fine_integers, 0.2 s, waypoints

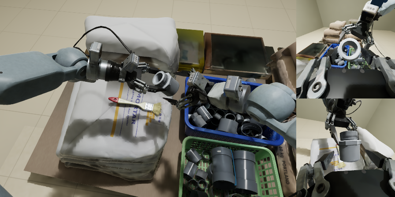R 484 -23 544, 39 82 -42, 91 -27 31, 96. L 484 -3 564, 10 -97 -24, -99 -11 4, 69. Camera 110 -5 1036, 53 8 -84, 14 -99 0
48372,-2293,54405,-17388,-15852,-13865,9580,48358,-338,56430,14898,-12945,11224,6950

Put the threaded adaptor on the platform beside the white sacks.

48372,-2293,54405,-17382,-15851,-13870,10099,48370,-343,56455,14901,-12932,11234,2824
